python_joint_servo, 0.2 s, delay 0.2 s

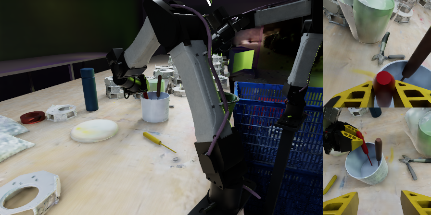R joints 30 85 73 -24 -8 13, 367 -66 247, 61 53 -59, 47 -84 -26, 42. L joints -9 118 81 -4 50 15, 487 104 131, 36 -83 -43, -81 -50 29, 17. Camera -124 629 342, 65 -68 -35, -72 -69 0
right.servo_j([0.529, 1.484, 1.273, -0.427, -0.147, 0.223])
right.gripper.move(0.042)
left.servo_j([-0.165, 2.062, 1.415, -0.068, 0.869, 0.256])
left.gripper.move(0.017)

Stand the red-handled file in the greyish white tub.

left.servo_j([-0.162, 2.080, 1.428, -0.041, 0.895, 0.278])
left.gripper.move(0.002)
